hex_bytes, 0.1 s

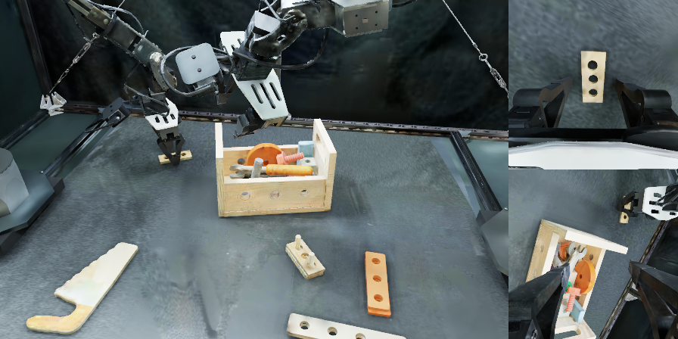R -38 285 580, -39 83 39, -39 -53 75, 60. L -181 467 763, 3 100 1, 35 0 -94, 57. Camera 480, 0 55 83, 100 0 0

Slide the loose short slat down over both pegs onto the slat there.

8008008008008008000018037F78047F87FA803B81
